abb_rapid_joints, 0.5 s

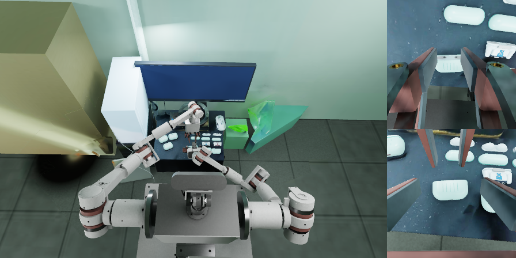R joints 136 -96 -144 -93 3 99 51, 484 14 53, 64 6 -76, 9 -100 0, 74. L joints -139 -106 147 -61 -41 104 -66, 528 21 57, -14 -1 -99, 11 -99 0, 31. Camera -157 19 1339, 51 0 -86, 1 -100 1
T_ROB_R: MoveAbsJ [136.1,-96.4,-144.2,-93.3,3.3,99.5,51.1], vmax, fine, tool0;
T_ROB_R: g_MoveTo 74.5;
T_ROB_L: MoveAbsJ [-139.5,-105.5,146.8,-61.2,-40.9,104.4,-65.9], vmax, fine, tool0;
T_ROB_L: g_MoveTo 31.3;

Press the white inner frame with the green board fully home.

Stop;
